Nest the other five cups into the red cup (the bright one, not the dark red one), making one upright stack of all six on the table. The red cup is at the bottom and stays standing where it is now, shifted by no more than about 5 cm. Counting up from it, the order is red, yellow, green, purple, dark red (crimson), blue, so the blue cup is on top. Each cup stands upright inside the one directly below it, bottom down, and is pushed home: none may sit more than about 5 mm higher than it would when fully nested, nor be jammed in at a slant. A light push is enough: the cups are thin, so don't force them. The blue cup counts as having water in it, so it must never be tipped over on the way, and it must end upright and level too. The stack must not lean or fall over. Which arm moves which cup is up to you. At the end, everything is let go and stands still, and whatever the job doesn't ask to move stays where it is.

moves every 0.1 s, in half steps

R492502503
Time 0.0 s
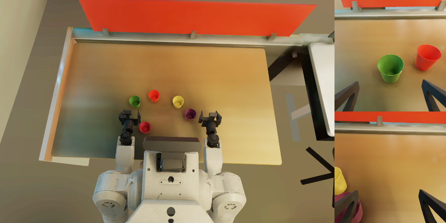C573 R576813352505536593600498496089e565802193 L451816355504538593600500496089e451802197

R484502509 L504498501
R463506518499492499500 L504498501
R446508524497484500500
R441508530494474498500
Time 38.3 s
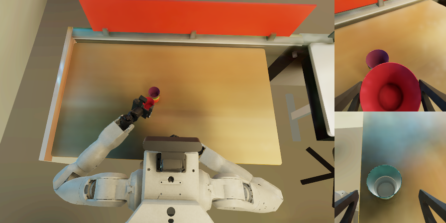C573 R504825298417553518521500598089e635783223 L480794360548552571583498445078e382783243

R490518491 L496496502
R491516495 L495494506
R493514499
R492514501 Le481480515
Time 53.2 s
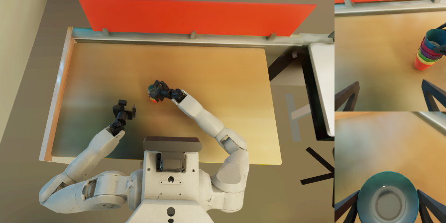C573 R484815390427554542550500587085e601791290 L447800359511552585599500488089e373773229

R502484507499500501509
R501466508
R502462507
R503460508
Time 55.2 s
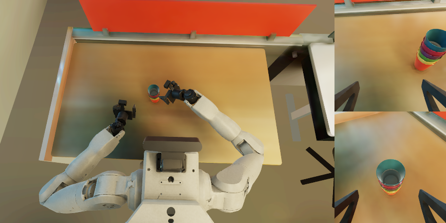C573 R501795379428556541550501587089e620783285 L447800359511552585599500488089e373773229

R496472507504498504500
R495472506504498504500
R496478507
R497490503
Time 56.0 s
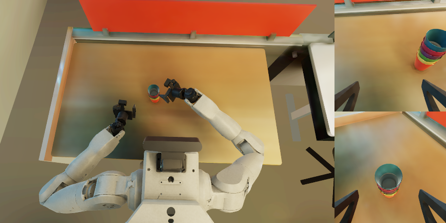C573 R501791381427554542550500587089e620782286 L447800359511552585599500488089e373773229

hold
hold
hold
hold
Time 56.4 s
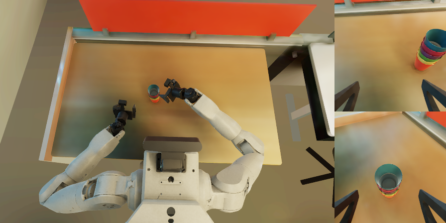C573 R501791381427554542550500587089e620782286 L447800359511552585599500488089e373773229

hold
hold
hold
hold
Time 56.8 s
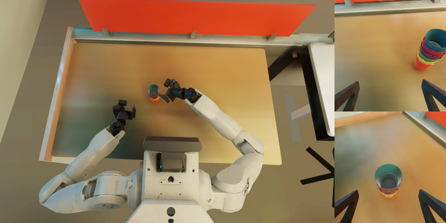C573 R501791381427554542550500587089e620782286 L447800359511552585599500488089e373773229

done
